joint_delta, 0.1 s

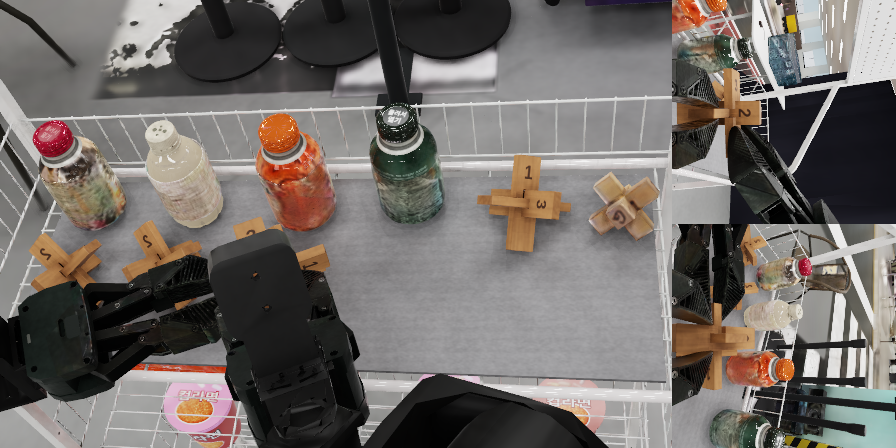R joints -19 -32 47 -119 -56 36 -38, 498 16 154, 78 41 -47, 44 -90 -6, 24. L joints -38 42 -80 -66 52 -40 -29, 511 56 136, 42 -91 -4, -90 -41 -13, 8. Camera 151 -202 733, 56 24 -79, 14 -97 -19

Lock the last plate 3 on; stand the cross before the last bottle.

R499502504504503500499476 L500500500500500501500492
